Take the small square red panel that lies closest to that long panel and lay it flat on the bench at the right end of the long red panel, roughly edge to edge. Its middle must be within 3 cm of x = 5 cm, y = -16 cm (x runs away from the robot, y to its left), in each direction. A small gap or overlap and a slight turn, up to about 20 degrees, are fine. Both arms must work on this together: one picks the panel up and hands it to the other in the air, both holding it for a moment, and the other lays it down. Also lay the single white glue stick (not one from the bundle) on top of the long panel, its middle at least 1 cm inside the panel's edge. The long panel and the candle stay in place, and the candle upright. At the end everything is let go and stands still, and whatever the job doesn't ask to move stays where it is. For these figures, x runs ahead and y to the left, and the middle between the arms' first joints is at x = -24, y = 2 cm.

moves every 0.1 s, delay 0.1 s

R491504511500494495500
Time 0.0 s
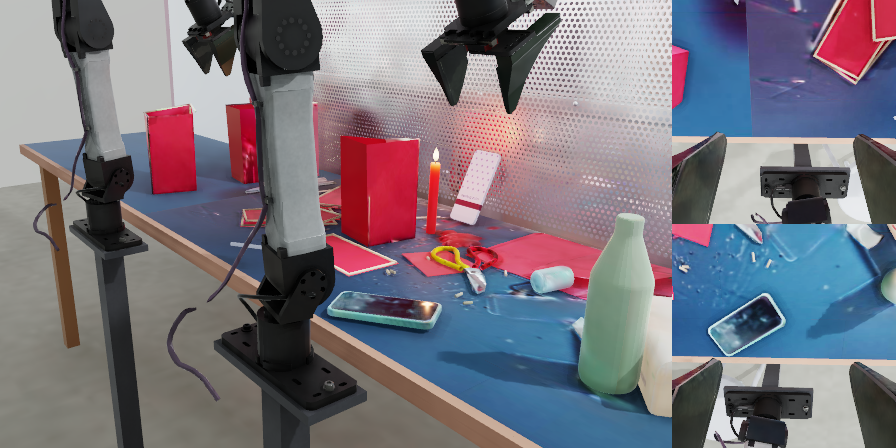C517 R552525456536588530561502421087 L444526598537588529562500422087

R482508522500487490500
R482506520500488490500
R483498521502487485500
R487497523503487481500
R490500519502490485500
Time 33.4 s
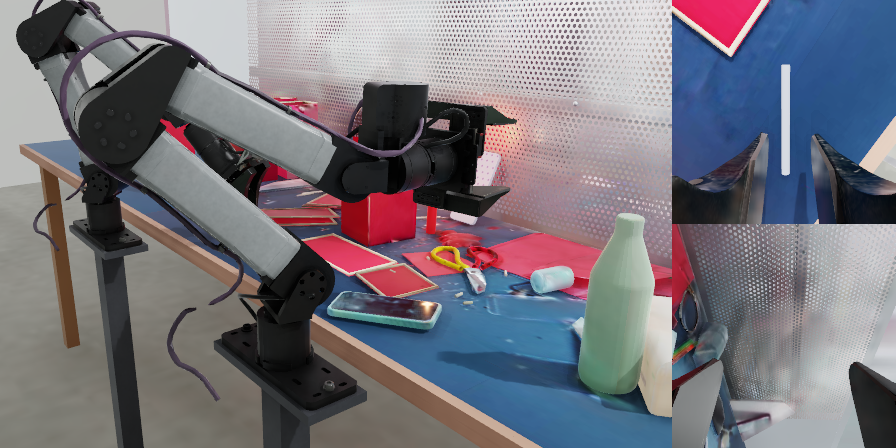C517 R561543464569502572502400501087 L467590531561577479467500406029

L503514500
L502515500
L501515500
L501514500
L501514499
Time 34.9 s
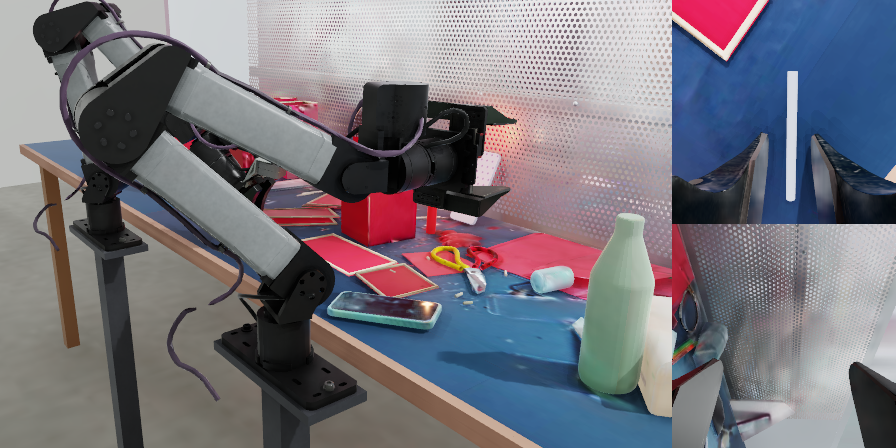C517 R561543464569502572502400501087 L469598531560577479468500405029

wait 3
L500502500
L500504500
L500503500
L499502500
hold
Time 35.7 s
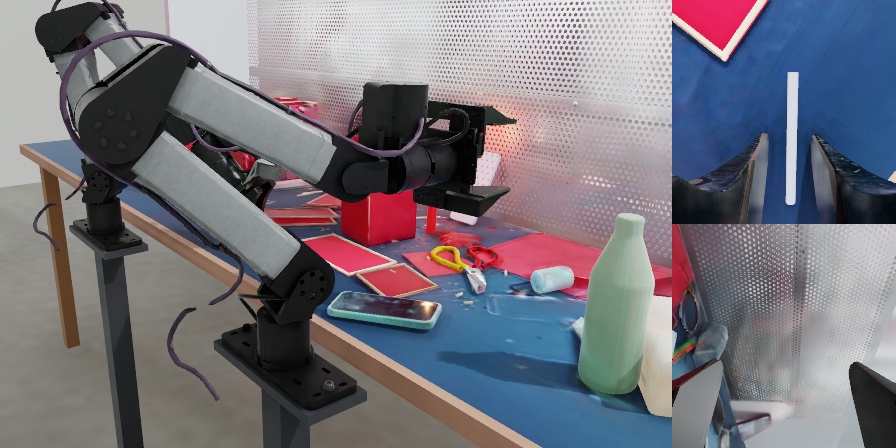C517 R561543464569502572502400501087 L469598531560577479468499405029

hold
L499503500
L499505500
L499505500
L498505501
L496505501
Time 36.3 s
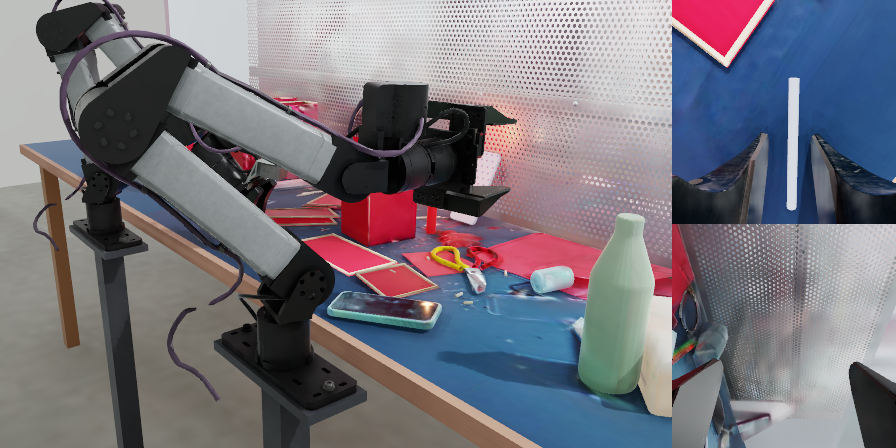C517 R561543464569502572502400501087 L470598531561576479468500405029

L495505501
L495505500
L495505500
L495505501
L495505501
L496502500
L497498500
L497499500501500502484
L497499500501500502484
L497499500501500502489
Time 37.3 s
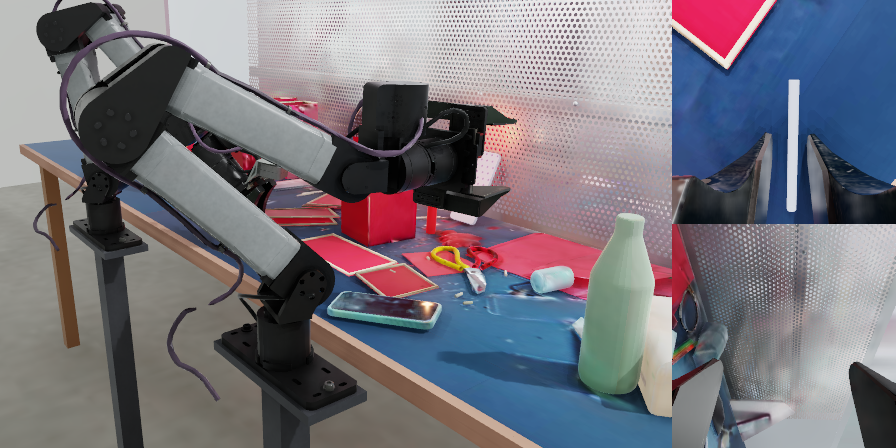C517 R561543464569502572502400501087 L470598531561576479468499405019

L497499501
L497499501
L497499501
L497499501501500502492
L497499501501500502492
L499498501
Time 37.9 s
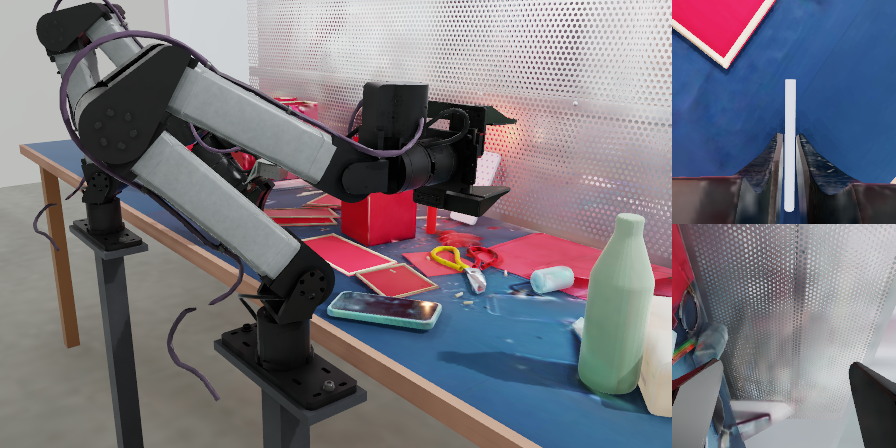C517 R561543464569502572502400501087 L470598531561576479469499405008

L499498502
L499498501
L499498501
L500482500500500500505
L500465500
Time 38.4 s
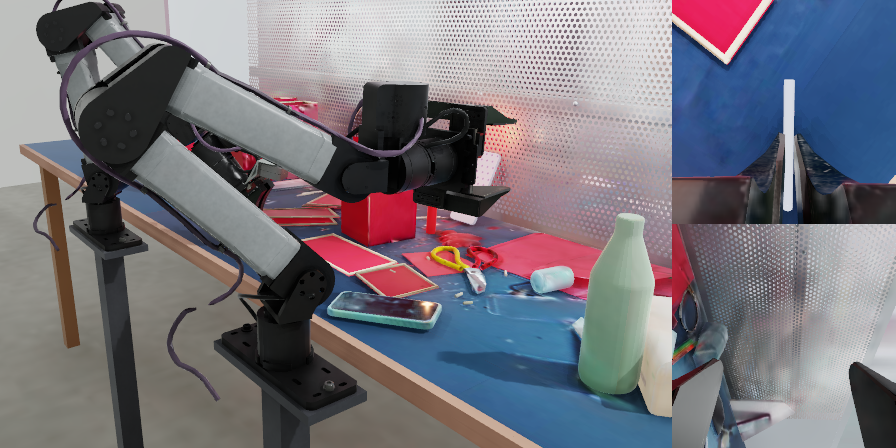C517 R561543464569502572502400501087 L469598531559578480469499405006

L510456497
L525451492499500495500
L537466488499499496500
L542481484498499497500
L546493484498498498500
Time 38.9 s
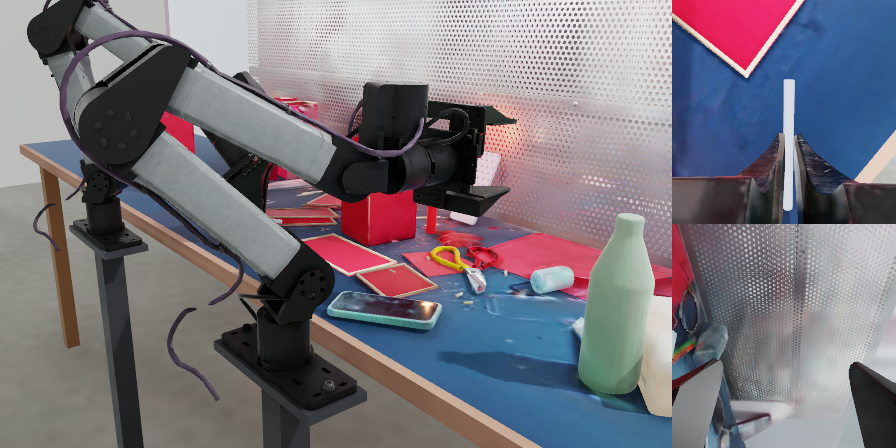C517 R561543464569502572502400501087 L474585530559579482469501405006

L549495483497497497500
L554490482497496495500
L558488481497496493500
L544489485497497493500
L542494485497497494500
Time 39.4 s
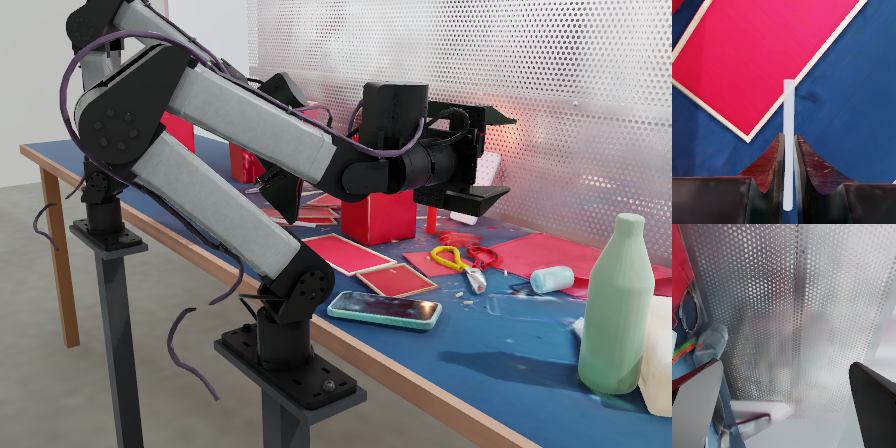C517 R561543464569502572502400501087 L489586526556581485472501404006

L543497485496497495500
L546497484496497494500
L537505486496498494500
L528510489497499494500
L526512489497499493500
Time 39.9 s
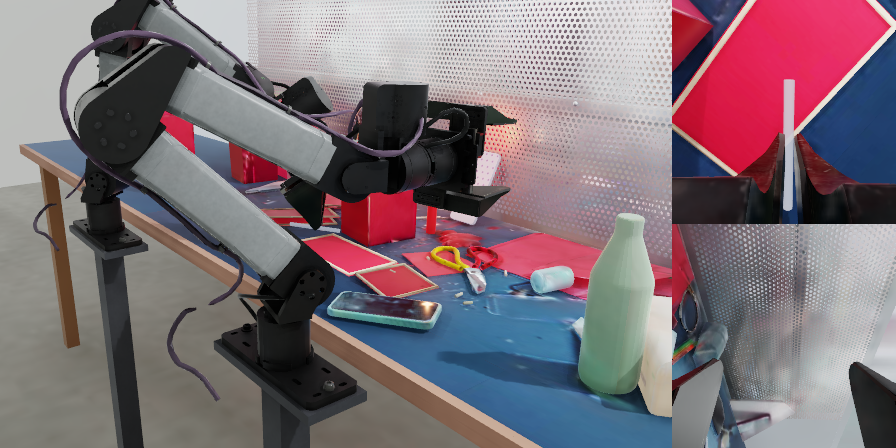C517 R561543464569502572502400501087 L498588523556582486474501403006

L526504490496499492500
L526501490496499490500
L526499490495500490500
L526502490495500490500
L523505490496500491500
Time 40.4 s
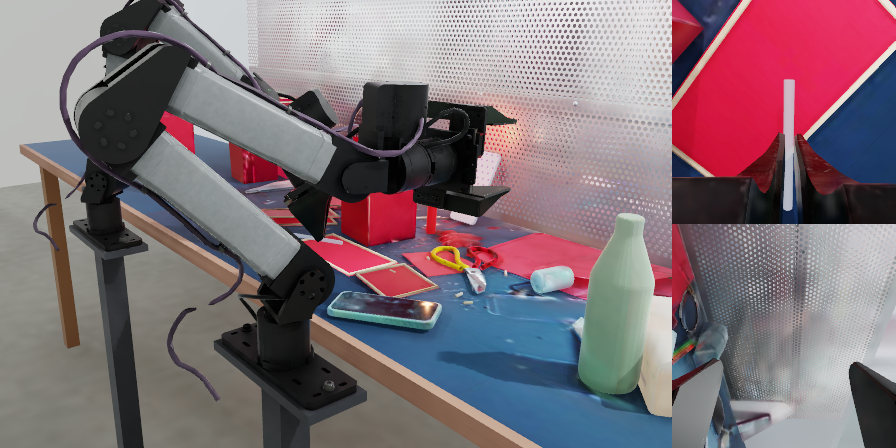C517 R561543464569502572502400501087 L500593523555583487475502403006

L522505490496500491500
L521505491496500492500
L519507491496500492500
L517506492496500493500
L516502492496500493500
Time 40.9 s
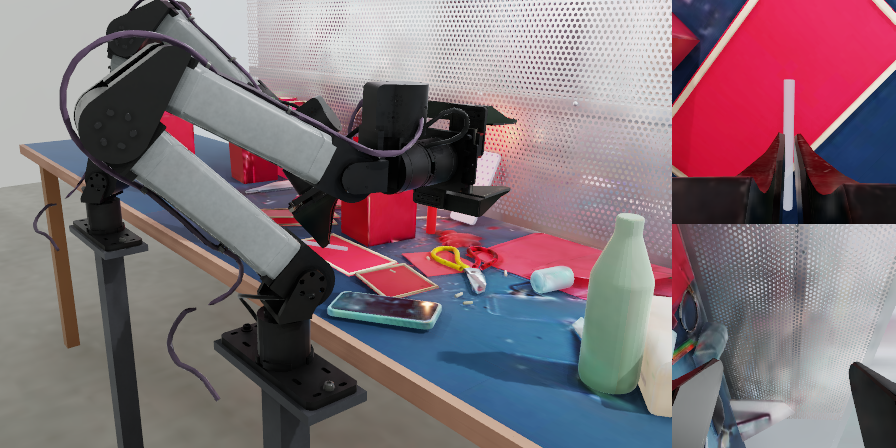C517 R561543464569502572502400501087 L502595522556582487475502403006

L515501492496500493500
L514501492496500493500
L514501492496500493500
L514502492496500494500
L512501493496500494500
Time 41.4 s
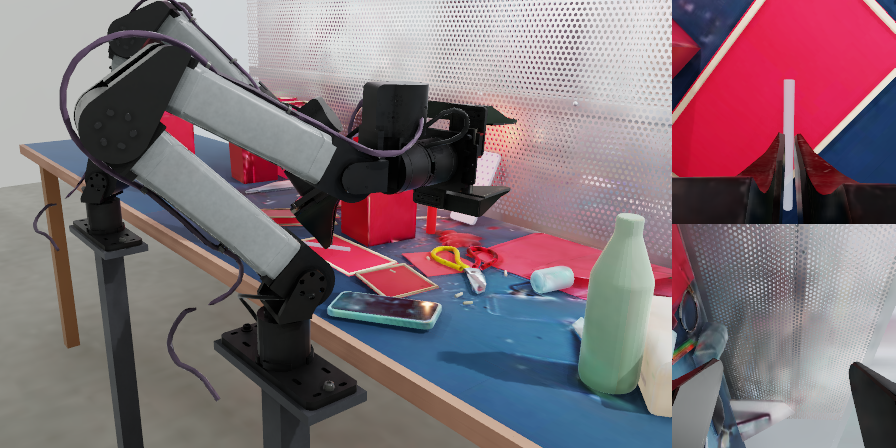C517 R561543464569502572502400501087 L503596522557581487475501403006

L510500494497500495500
L509496495498500495500
L508495496498501496500
L505497497
L502498499
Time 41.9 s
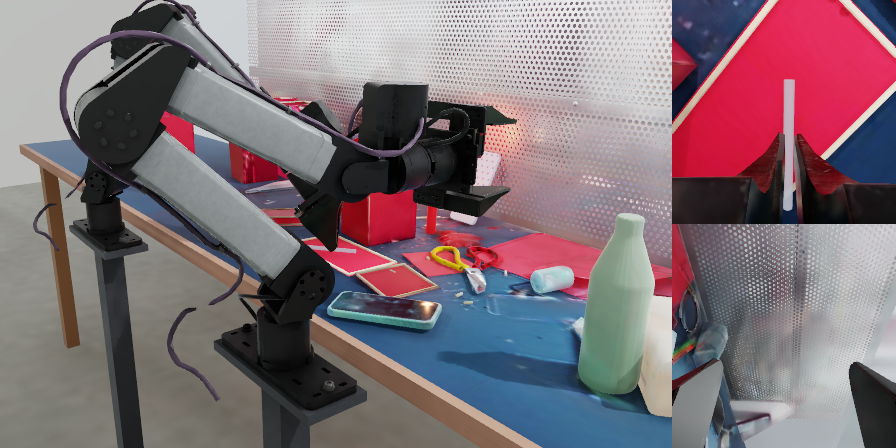C517 R561543464569502572502400501087 L506596521561578486476501403006

hold
hold
hold
hold
hold
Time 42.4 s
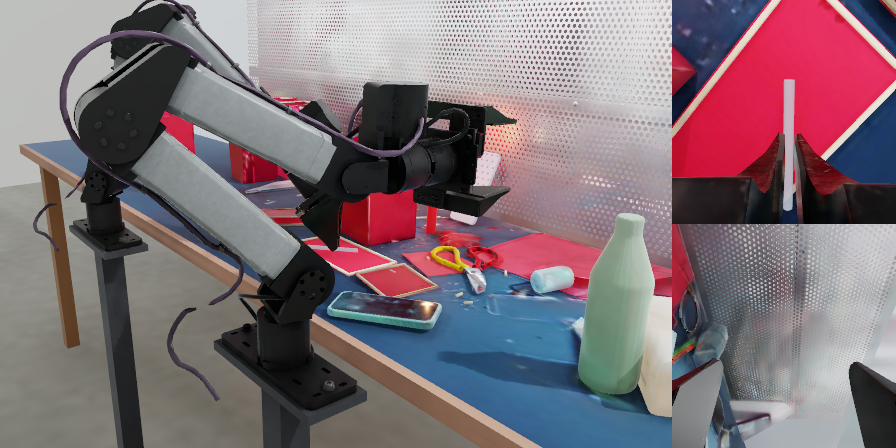C517 R561543464569502572502400501087 L506596520561577484475500403006

hold
L507502499
L515503497
L515501497501500500508
L513495498
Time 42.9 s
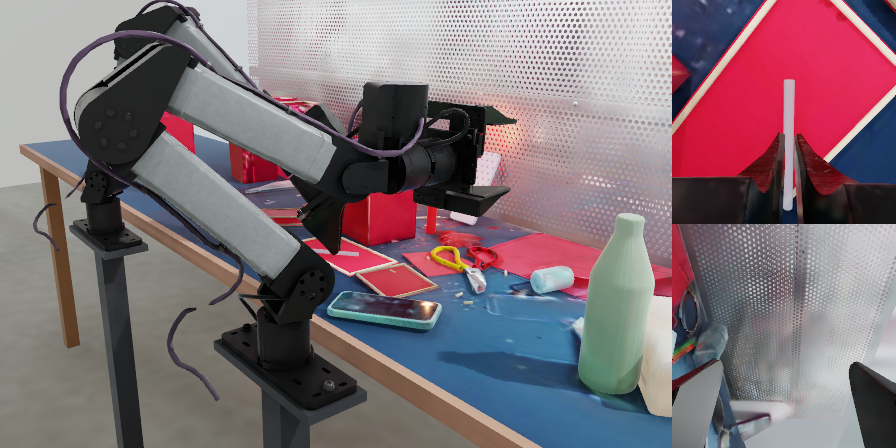C517 R561543464569502572502400501087 L508598520561578484475500403006

L505496500
L504496500
L504496500
L504496500501500500514
L503496500501500500514
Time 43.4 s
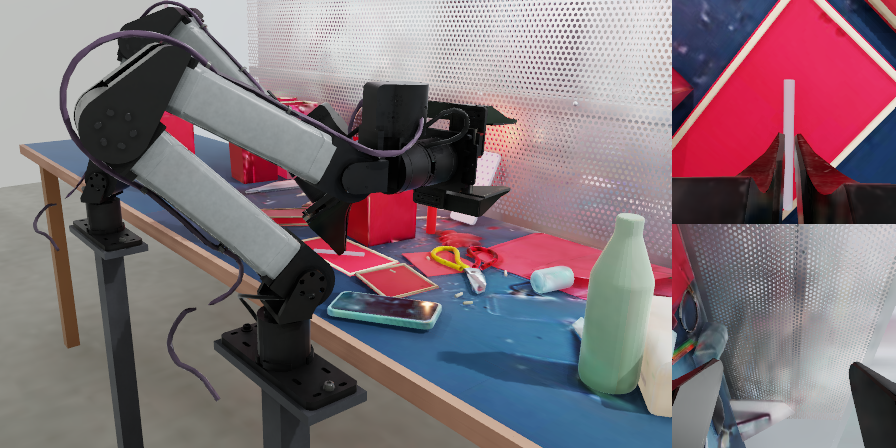C517 R561543464569502572502400501087 L509597519561578484475500403008

L502497500500500500509
hold
hold
hold
L499486501500500500505
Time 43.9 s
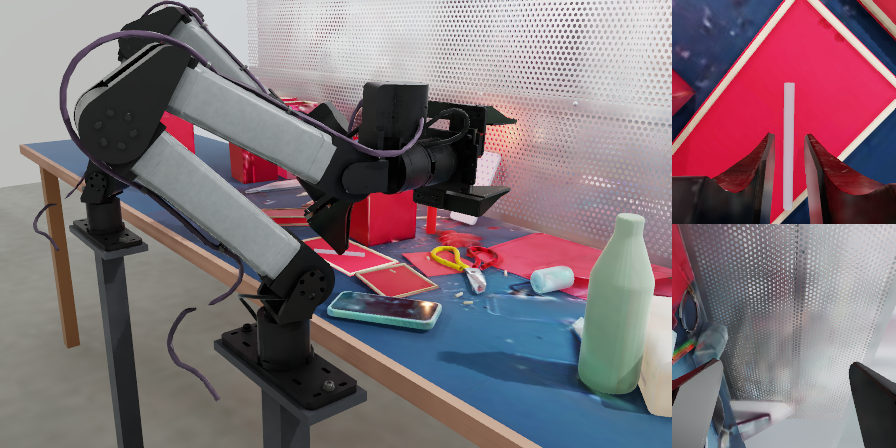C517 R561543464569502572502400501087 L510597519561578484475500403020

L497472501500500500505
L495460502500500499508
L492450503
L482442509500500497515
L474440514500500496513
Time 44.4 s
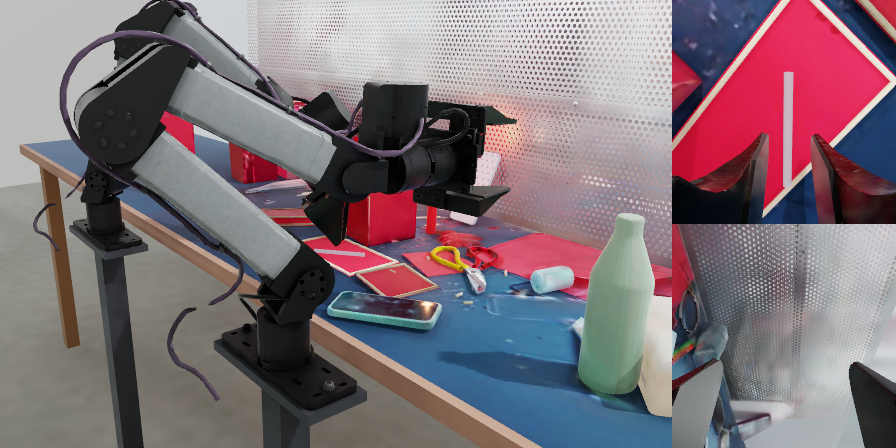C517 R561543464569502572502400501087 L508591519558580485475500403031

L461444521500500497523
L451451526500500498516
L441461530500500501525
L438467529500501503516
L438469527500502503525
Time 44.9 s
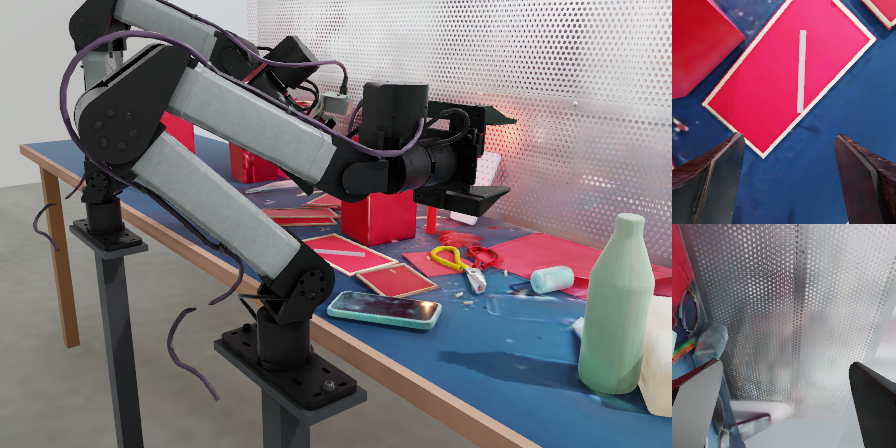C517 R561543464569502572502400501087 L496568527563576486477501403067

L437470526500502503516
L452483517500503504509
L468496508500503504500
L481507500500503505500
L487509499500503504500
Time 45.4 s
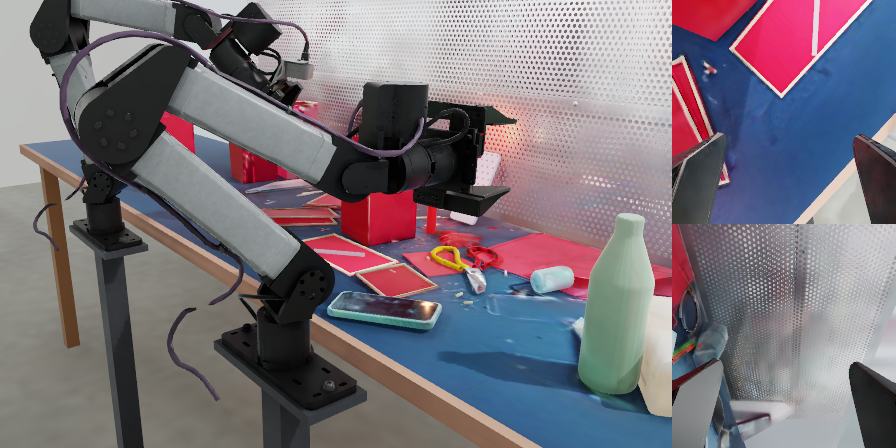C517 R561543464569502572502400501087 L481557535563576486477501403087

L490507499499502502500
L492506500
L493504500
L496499501
L499496500
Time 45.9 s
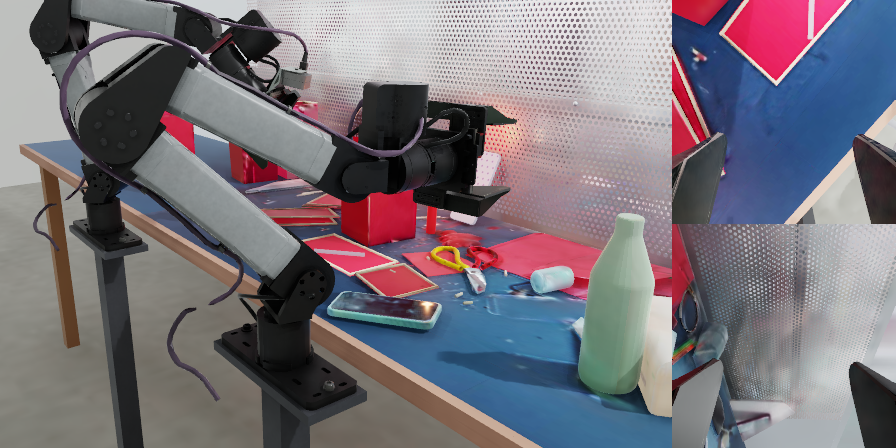C517 R561543464569502572502400501087 L479560535560579484475500403087

L500496500
hold
hold
hold
hold
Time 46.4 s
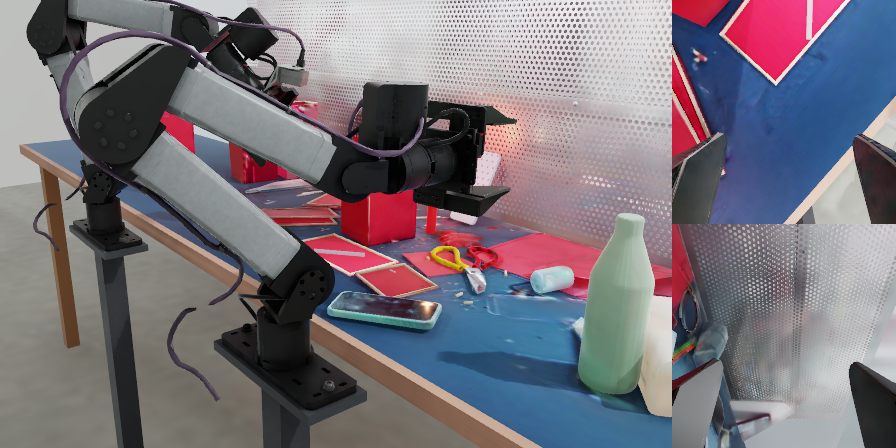C517 R561543464569502572502400501087 L478559535561578484475500403087

hold
hold
hold
hold
hold
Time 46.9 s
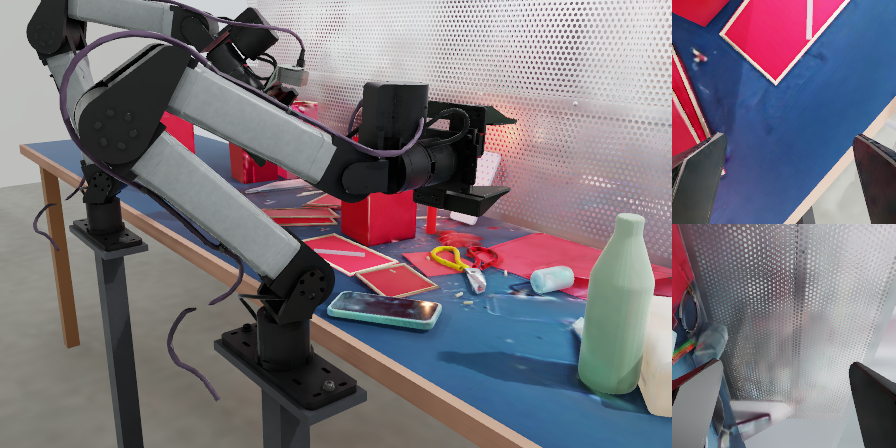C517 R561543464569502572502400501087 L478559535561578484475500403087

hold
hold
hold
hold
hold
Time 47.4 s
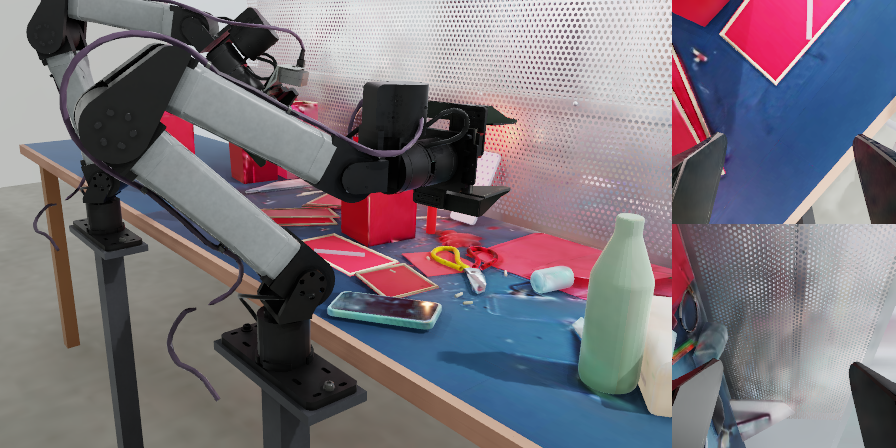C517 R561543464569502572502400501087 L478559535561578484475500403087

done
